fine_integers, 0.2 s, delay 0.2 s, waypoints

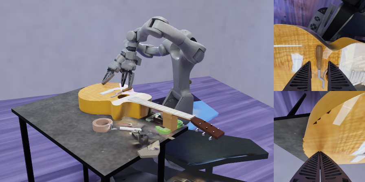R 487 -248 114, 69 20 -70, -28 96 0, 0. L 374 -62 138, 22 12 -97, -46 89 1, 55. Camera 942 1755 796, -31 -89 -34, -94 33 0
48668,-24822,11416,-3312,23214,1338,0,37389,-6229,13830,-6865,28083,981,5455

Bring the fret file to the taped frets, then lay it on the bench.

48408,-24825,11021,-3351,23336,1395,0,37419,-6258,12565,-6856,28077,971,4444
